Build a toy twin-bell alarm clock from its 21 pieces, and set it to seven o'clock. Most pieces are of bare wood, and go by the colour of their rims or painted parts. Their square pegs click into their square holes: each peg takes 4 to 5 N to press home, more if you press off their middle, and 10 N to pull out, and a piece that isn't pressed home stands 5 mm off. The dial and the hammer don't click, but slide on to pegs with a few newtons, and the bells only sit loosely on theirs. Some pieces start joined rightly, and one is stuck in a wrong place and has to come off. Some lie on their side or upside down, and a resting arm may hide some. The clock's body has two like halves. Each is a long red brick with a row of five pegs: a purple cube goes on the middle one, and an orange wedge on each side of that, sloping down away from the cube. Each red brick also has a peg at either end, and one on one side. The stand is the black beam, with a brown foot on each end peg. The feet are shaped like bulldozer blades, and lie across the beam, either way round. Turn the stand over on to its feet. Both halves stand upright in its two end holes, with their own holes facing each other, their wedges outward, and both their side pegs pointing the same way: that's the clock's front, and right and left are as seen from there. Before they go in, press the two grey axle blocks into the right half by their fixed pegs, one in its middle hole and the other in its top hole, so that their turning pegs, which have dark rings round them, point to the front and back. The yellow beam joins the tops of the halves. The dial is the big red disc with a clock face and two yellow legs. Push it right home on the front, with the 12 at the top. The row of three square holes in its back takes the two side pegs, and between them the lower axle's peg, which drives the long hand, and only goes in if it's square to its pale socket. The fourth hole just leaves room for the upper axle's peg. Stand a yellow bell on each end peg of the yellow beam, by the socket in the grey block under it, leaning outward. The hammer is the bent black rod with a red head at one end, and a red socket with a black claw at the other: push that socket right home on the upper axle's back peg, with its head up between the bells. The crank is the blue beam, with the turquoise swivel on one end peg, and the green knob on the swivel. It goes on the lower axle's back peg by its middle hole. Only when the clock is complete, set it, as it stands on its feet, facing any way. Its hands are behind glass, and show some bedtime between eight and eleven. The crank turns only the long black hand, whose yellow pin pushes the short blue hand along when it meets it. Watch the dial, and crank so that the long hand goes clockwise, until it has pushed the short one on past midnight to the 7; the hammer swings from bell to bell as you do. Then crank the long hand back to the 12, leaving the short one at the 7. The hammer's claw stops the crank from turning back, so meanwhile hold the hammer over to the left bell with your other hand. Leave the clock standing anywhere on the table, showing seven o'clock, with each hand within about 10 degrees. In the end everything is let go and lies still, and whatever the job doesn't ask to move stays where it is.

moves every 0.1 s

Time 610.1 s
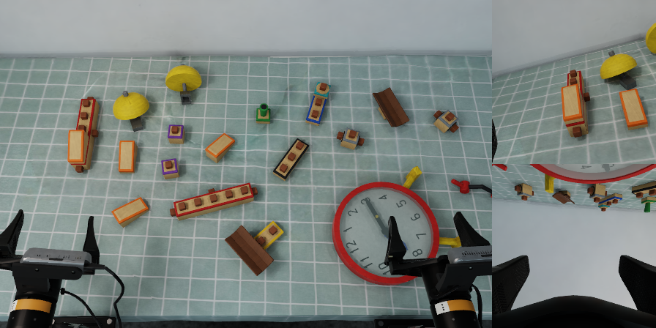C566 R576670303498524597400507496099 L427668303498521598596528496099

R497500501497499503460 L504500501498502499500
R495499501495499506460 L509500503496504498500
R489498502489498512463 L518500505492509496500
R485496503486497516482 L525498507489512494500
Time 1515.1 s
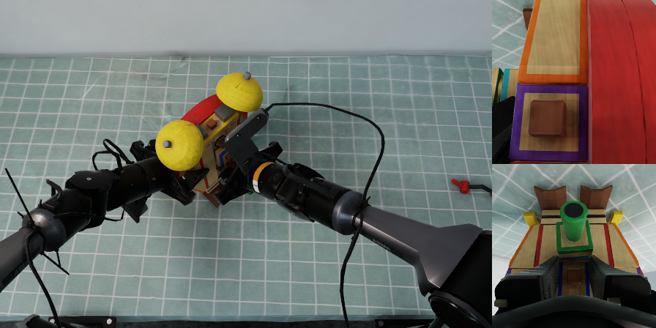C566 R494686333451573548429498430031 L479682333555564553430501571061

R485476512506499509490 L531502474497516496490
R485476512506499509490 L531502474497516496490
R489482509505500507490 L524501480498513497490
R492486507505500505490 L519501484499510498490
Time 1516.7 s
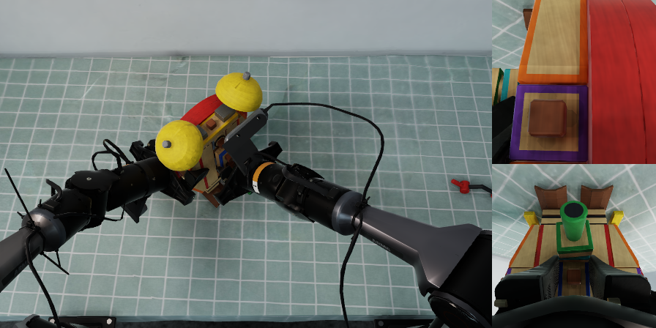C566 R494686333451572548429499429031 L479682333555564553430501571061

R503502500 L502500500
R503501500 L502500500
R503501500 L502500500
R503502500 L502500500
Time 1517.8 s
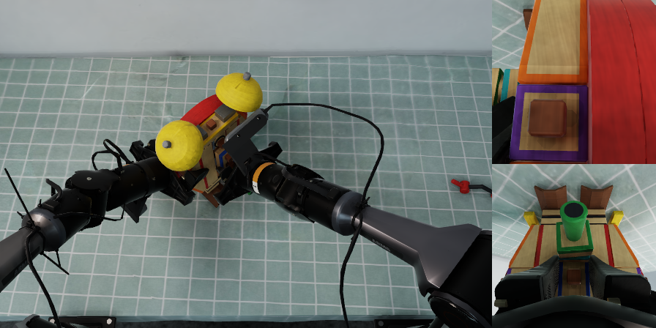C566 R494686333451572548429499429032 L479682333555564553430501571061

R503501500499501500516
R503501501499501500512
R504502500
R504502500
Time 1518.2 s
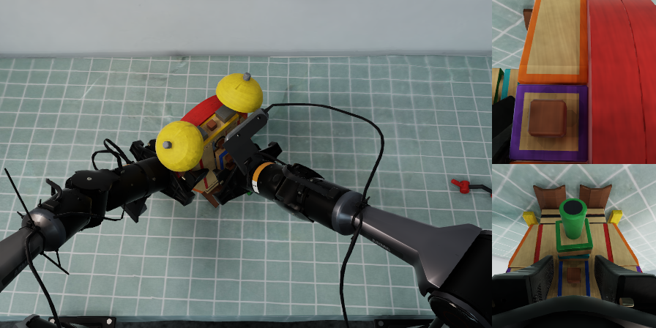C566 R494686333450572548429498430045 L479682333555564553431500572061

R504502501
R508496497
R513490494
R527487499501500494500
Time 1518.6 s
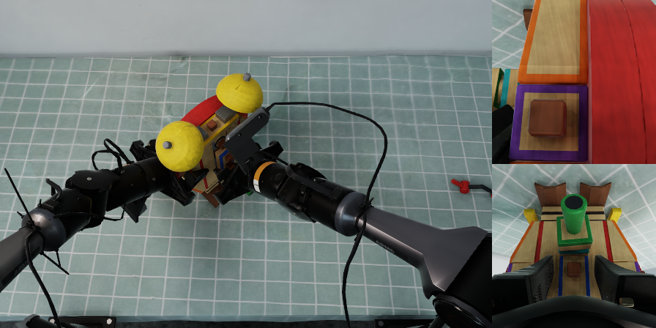C566 R495683333450572549429498430045 L479682333555565553431500572061

R541487504502500489500
R559496517502500480500
R574503529502501474500
R582509534500500470500
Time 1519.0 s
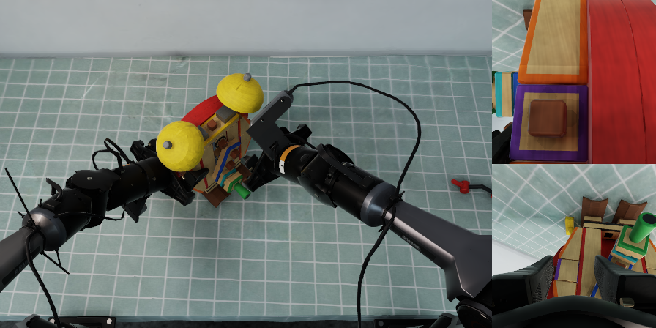C566 R512680339464579551430514430045 L479682333555565553431500572061

R580509532500498470500
R580509527497496470500
R581512523495496471500
R583513517492496472500
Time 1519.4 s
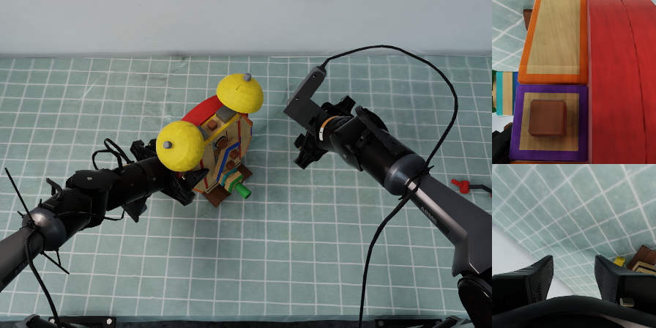C566 R537682349488587548440532427045 L479682333555565553431500572061

R584514512490496473500
R585514506487496474500
R585514501486496475500
R585514494484496477500
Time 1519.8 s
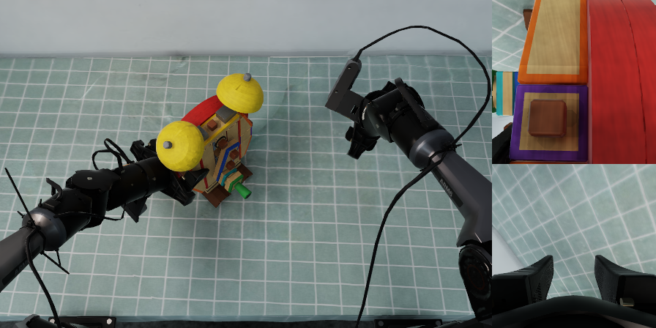C566 R563685353509592538453537420045 L479682333555565553431500572061

R585514490482496478500
R584514483480496481500
R583514479478496482500
R581514472477497484500
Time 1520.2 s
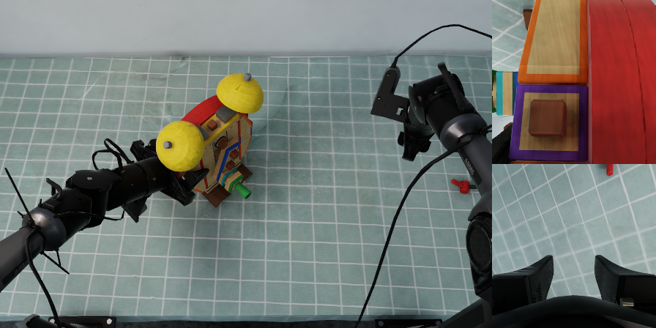C566 R590689350526594520464529411045 L479682333555565553431500572061

R580514468476497486500
R577514462474497489500
R575513458473497491500
R566513456475498493500
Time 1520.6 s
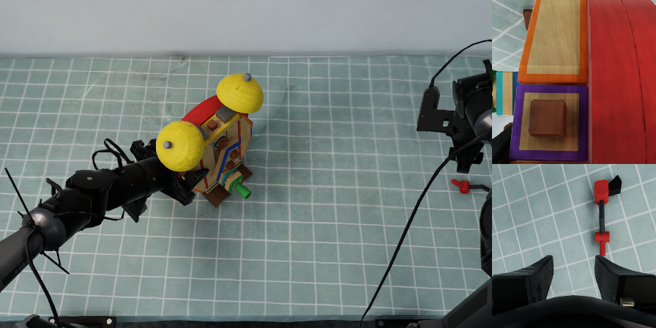C566 R614693340536593498470510405045 L479682333555565553431500572061

R557512458477498495500
R543513464480499497500
R533514470483501499500
R521513477487502499500
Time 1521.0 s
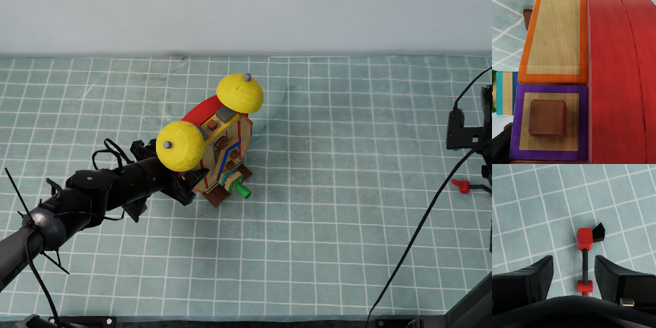C566 R628698331538591482471493405045 L479682333555565553431500572061

R514512482490502500500
R507507486493501500500
R504503489495501499500
R503500490496501499500
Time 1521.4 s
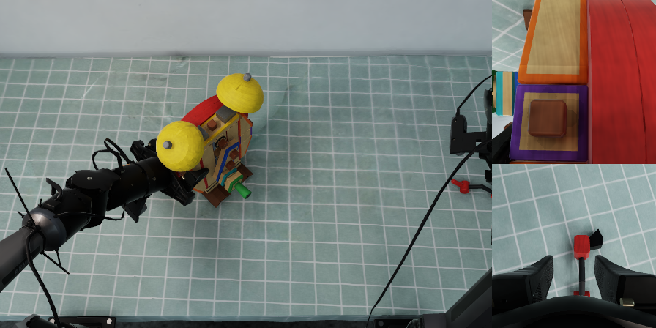C566 R630700330538590478471489405045 L479682333555565553431500572061

R503500490496501499500
R502500490496501499500
R502500490496501499500
R502500490496501499500
R502500490496501499500
R502501490496502499500
R502501491497502500500
R501501493
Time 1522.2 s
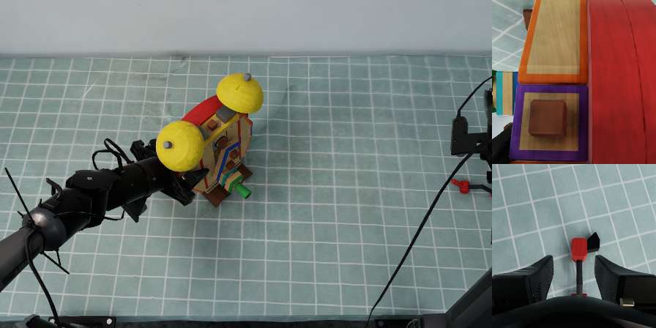C566 R631700329539589476471488405045 L479682333555565553431500572061

R501501494
R500501495
R500501495
R500501495
R500501495
R500501495
R500501496
R499501497
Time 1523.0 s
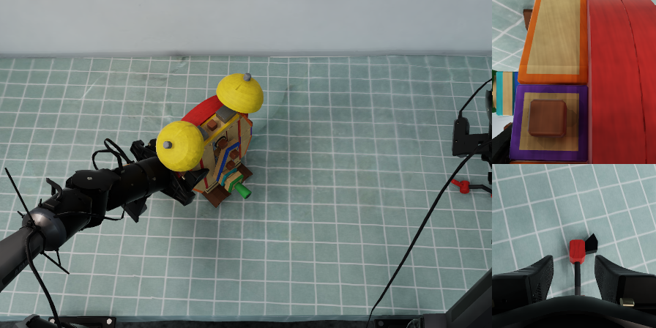C566 R631700328538589475470487406045 L479682333555565553431500572061

R499501497
R499501498
R499502498
R499501498
R499501498
R499501498
R499501498
R499501498
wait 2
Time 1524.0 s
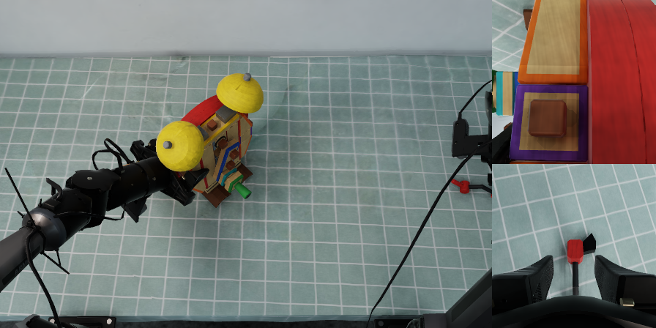C566 R631700327538589475470486406045 L479682333555565553431500572061

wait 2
R501503500
R502505499
R503507499
R504509499
R505510501
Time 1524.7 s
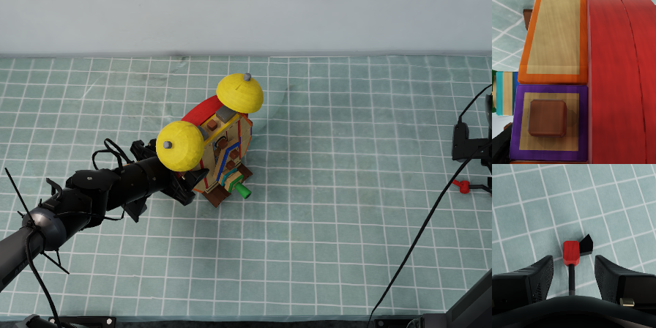C566 R631702326537589473469485406045 L479682333555565553431500572061

R505508502
R505507502
R505508502
R505509502
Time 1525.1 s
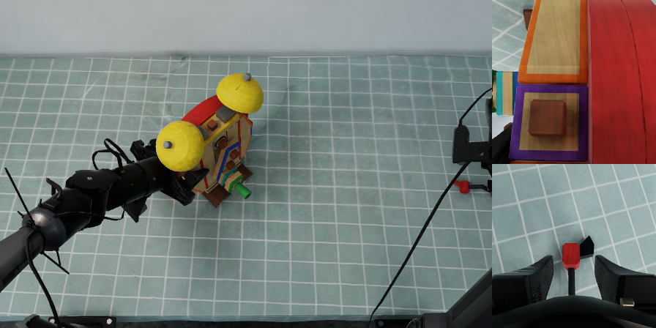C566 R632704325537589473469485406045 L479682333555565553431500572061

R505510502
R505508502
R505507502
R505508502
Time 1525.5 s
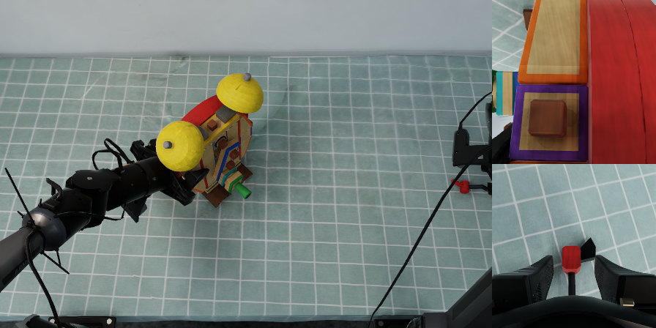C566 R633706325537589473469485406045 L479682333555565553431500572061

R505509502
R505508502
R504507502
R503505502
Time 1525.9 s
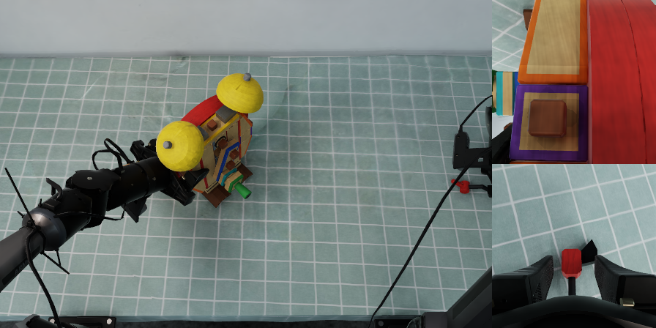C566 R634708324537589473469485406045 L479682333555565553431500572061

R502503503
R502502503
R502502503
R502502503
R502502503
R502502503
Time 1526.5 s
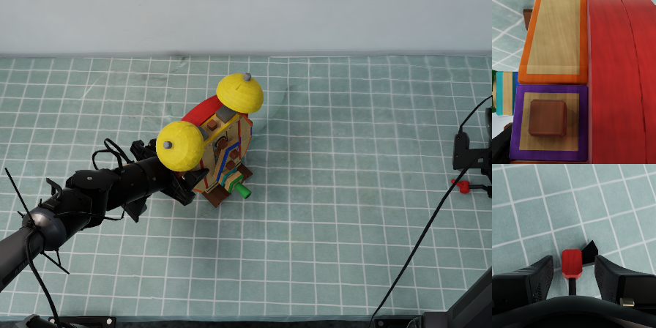C566 R634709324537589474469485406045 L479682333555565553431500572061

R502501503
R501501502
hold
hold
hold
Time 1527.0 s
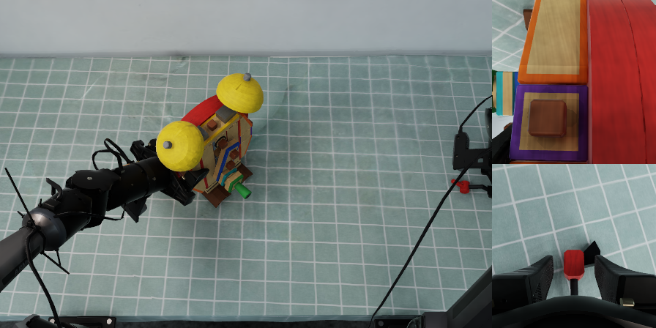C566 R634709325538589474470486406045 L479682333555565553431500572061

R500500501500500499460
R500500501500500499460
R500500501500500500469
R499501501500500500479
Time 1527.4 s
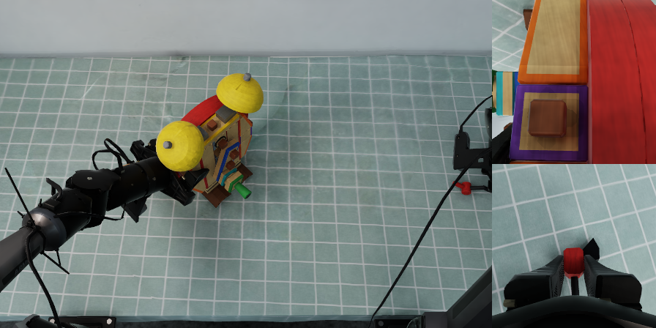C566 R635709325538589474469486406021 L479682333555565553431500572061

R499501501500499500479
R499501501500500500479
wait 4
R499493501
R499485502
R493472510504500500490
R486460517508500499490
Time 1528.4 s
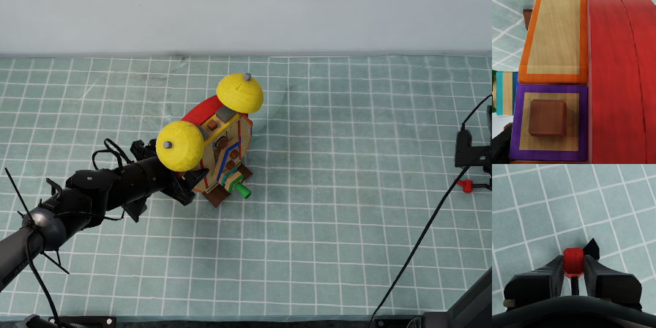C566 R634706326539589475468488406021 L479682333555565553431500572061

R474449529515500499490
R463444537519501499490
R455443539522502501490
R450444537523503503490
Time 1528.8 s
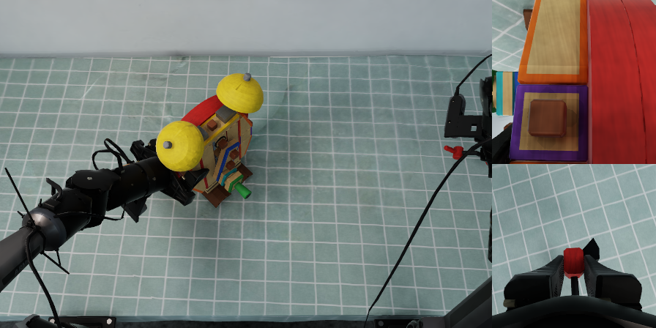C566 R623690338540591494469507405021 L479682333555565553431500572061

R446445532524503505490
R443446529524502506490
R439447525524502508490
R437448522524501510490
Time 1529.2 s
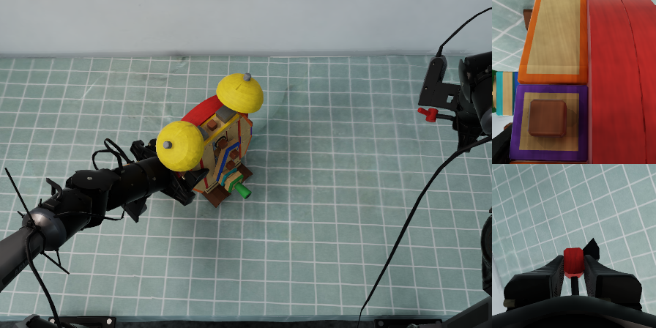C566 R605675349535592517466529410021 L479682333555565553431500572061

R434450517523501512490
R432451513522501514490
R429454509522501517490
R427456506522500519490
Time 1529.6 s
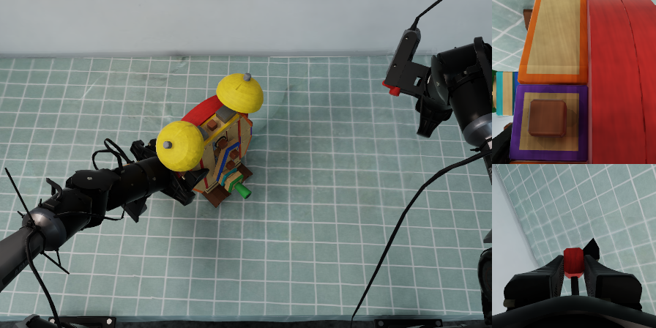C566 R583662353523590536460543419021 L479682333555565553431500572061

R424461501520500521490
R422467496518500523490
R421477489515500524490
R421483485513500526490
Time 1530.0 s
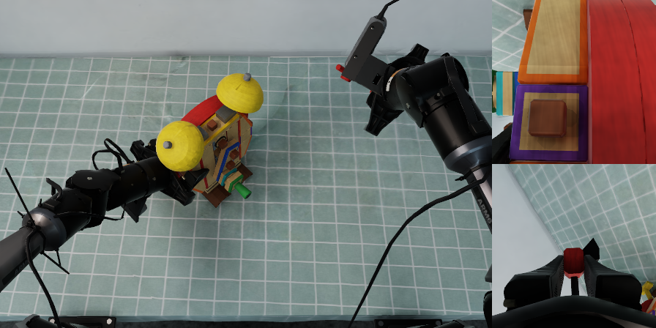C566 R557655351504585552450547427021 L479682333555565553431500572061

R422490480509500527490
R423494477507500528490
R425500471503501529490
R427504467501501529490
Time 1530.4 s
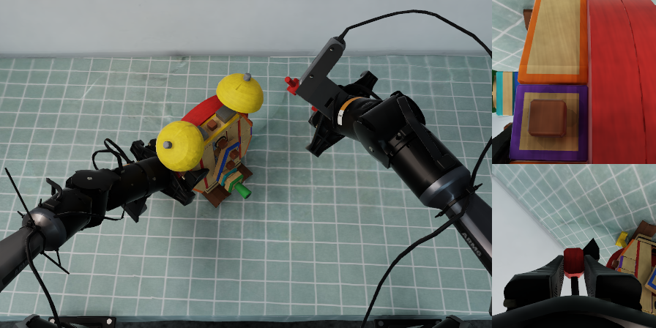C566 R532657343481581556438535429021 L479682333555565553431500572061

R431508463498501529490
R434510460496501528490
R443509462495502526490
R450507465494502523490
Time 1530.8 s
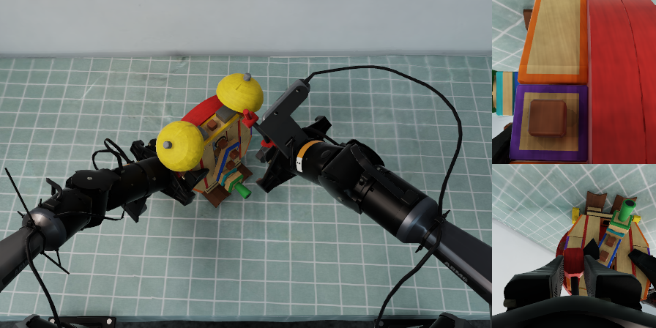C566 R512665330462577551431513429021 L479682333555565553431500572061

R458502477496501519490
R464499487497501515490
R473496498499501510490
R480495503500500506490
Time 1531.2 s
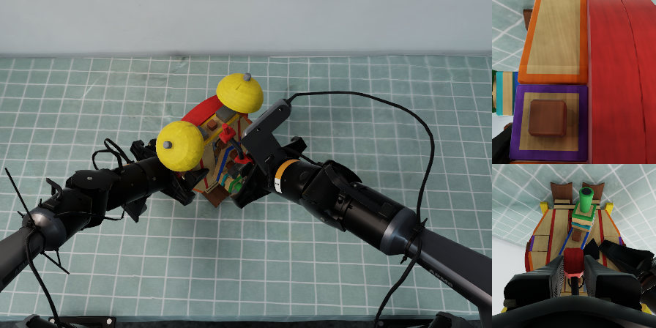C566 R502668326453574548428501430021 L479682333555565553431500572061

R488492505501500504490
R491488504502499504490
R493488503502499504490
R494488502502499504490
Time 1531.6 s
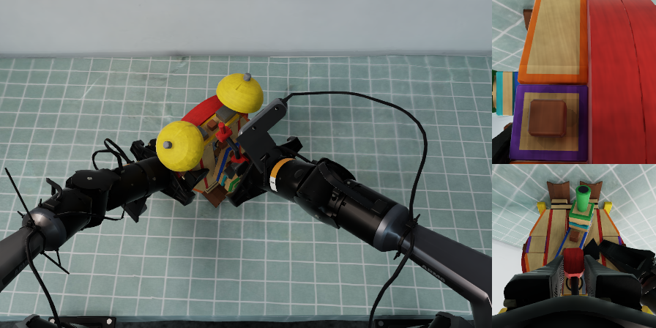C566 R501668326453574548428499430021 L479682333555565553431500572061

R494488503503499503490
R495488503503499503490
R495488503503499503490
R495488503503499503490
R495488503503499503490
R495488503503499503490
R495488503503499503490
R495488503503499503490
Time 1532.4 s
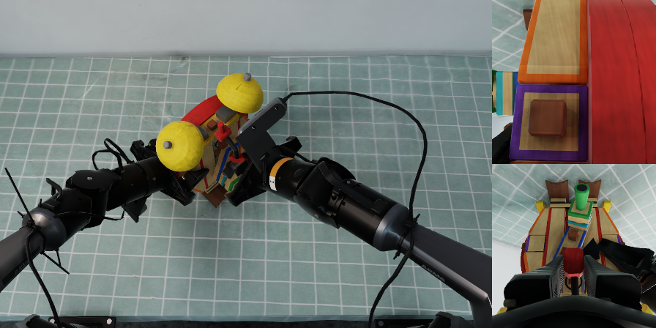C566 R500668326452574548428499430021 L479682333555565553431500572061

R496490503503499503490
R497493501
R499496500
R500497500
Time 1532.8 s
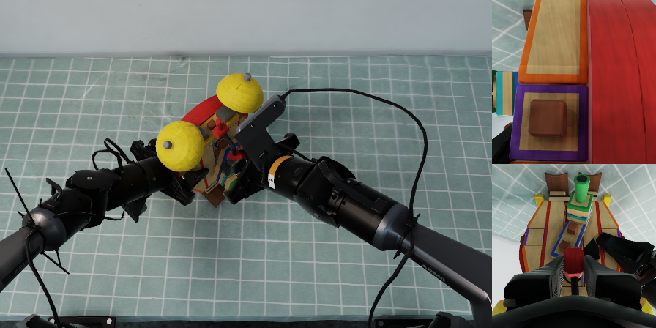C566 R499666327451572549429499430021 L479682333555565553431500572061

R500497500
R500497499
R500497499
R500497500
R500497499
R500497499
R500497499
R500497499
R500497500
R500497500
R500498499
R500497500
R500498500
R500498500
R499496502500501502490
R498494503501501503490
R498493504502502504490
R498493505502502504490
R497495506501502503490
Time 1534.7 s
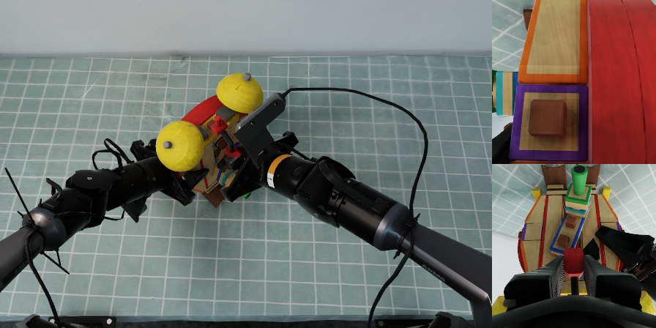C566 R498665328449570550428497430021 L479682333555565553431500572061

R496497507
R497498506
R499500505
R501502503
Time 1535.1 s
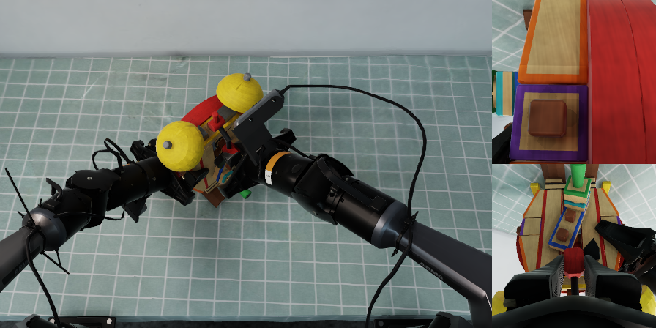C566 R497664329448569551428497431021 L479682333555565553431500572061

R501502503
R501502503
R501502502
R501502502
R501502502
R501502502
R501502503
R501502502
R500501502
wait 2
R500501502
R500501503
R500500503
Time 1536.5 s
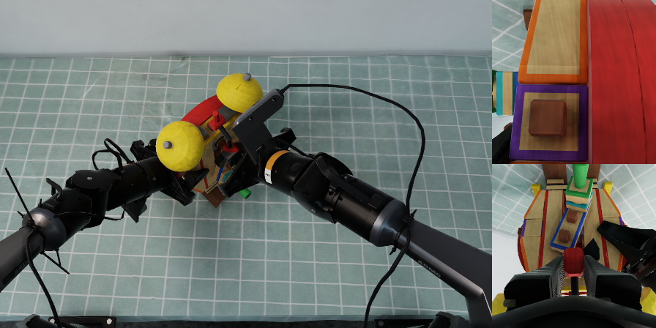C566 R497664330449569551428497431021 L479682333555565553431500572061

R499500503
R498500502
R498500502
R498500502
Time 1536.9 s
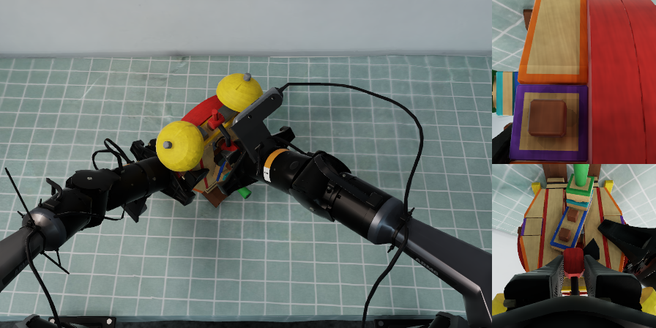C566 R497664330449569551428497431021 L479682333555565553431500572061

R498500503
R498500503
R497500504
R498500503
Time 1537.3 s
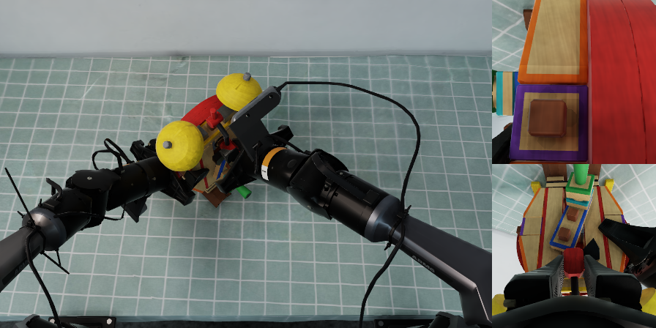C566 R496664331449569551428497431021 L479682333555564553430500572061

R498499502
R499499502
R499499502
R499499501
R499499502
R499499502
R499499501
R499499502
R499499502
R499499502
R499499502
R499499501
hold
